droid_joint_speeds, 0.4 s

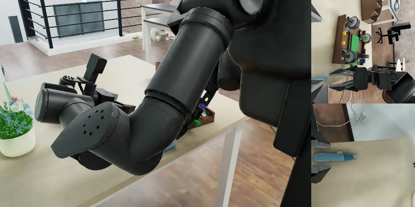R joints 2 -8 54 -124 38 66 57, 205 138 56, 1 68 -74, 98 -16 -14, 32. L joints 17 51 8 -105 25 -2 -81, 309 253 161, 0 -90 -43, -100 0 0, 97. Camera -322 627 551, 69 -54 -47, -62 -79 0

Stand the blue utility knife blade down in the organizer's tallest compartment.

[-0.04, -0.05, 0.01, 0.11, -0.31, -0.09, -0.28, 0.70, 0.00, 0.00, 0.00, 0.00, 0.00, 0.00, 0.00, 0.09]
